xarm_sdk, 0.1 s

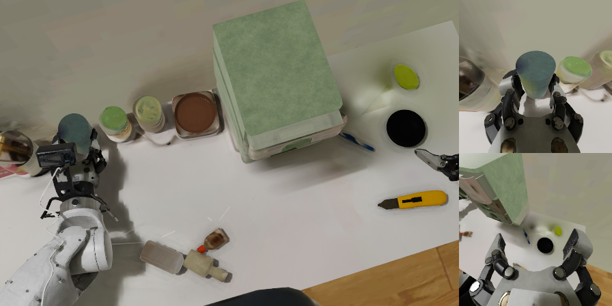R 355 -452 235, 88 36 -30, 37 -93 -1, 120. L 576 187 72, 96 -14 -24, -14 -99 0, 52. Camera 195 -18 1213, 22 -7 -97, -29 -96 0
right.set_servo_cartesian([355.4, -452.2, 235.0, -178.0, -72.7, 20.0])
right.set_gripper_position(850)
left.set_servo_cartesian([576.2, 187.4, 71.8, -179.7, -76.1, -8.3])
left.set_gripper_position(369)

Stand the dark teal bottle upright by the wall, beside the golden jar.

left.set_servo_cartesian([574.9, 188.3, 65.8, -179.2, -76.0, -8.5])
left.set_gripper_position(91)
